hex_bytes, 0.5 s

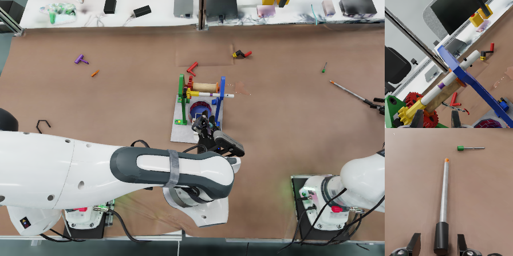R 913 904 440, -65 56 52, 63 1 78, 42. L 40 628 259, 3 30 95, 71 66 -23, 31. Camera 930, -3 94 33, 100 3 0

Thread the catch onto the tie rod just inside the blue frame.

7FF7FC806800800800823800800800800800800A5A
